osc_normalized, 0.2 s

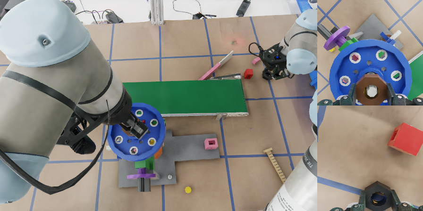R 660 -481 16, 0 0 -100, 94 33 0, 38. L 332 61 355, 1 -12 -99, 68 73 -8, 46. Camera 179 -22 807, 41 3 -91, -2 -100 -5

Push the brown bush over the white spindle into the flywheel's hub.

[0.000, 0.000, 0.000, 0.000, 0.000, 0.000, 1.00, -0.001, -0.005, -0.038, 0.000, 0.000, 0.000, 0.87]
